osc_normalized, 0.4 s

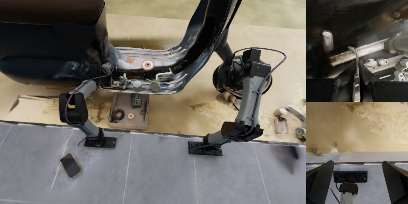R 267 -388 231, 45 -1 -89, -1 -100 1, 87. L 418 328 31, 71 -25 -65, -30 -95 4, 5. Camera -197 -7 866, 49 2 -87, 6 -100 1

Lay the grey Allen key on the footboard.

[0.000, 0.000, 0.000, 0.000, 0.000, 0.000, -1.00, -0.020, 0.000, -0.082, -0.001, 0.025, 0.002, 1.00]
